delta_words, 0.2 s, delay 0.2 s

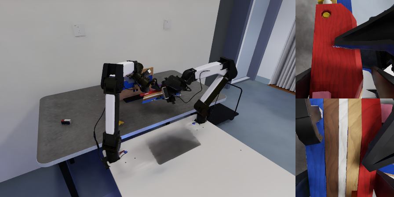R 94 497 938, -54 58 61, -26 -80 54, 62. L 55 477 929, 77 64 1, 51 -60 -61, 67. Camera 666, 0 49 87, 100 0 0

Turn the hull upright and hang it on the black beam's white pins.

R up 2 away 1 tipleft 1 close 41 L left 2 down 3 tipnear 1 tipleft 1 close 1
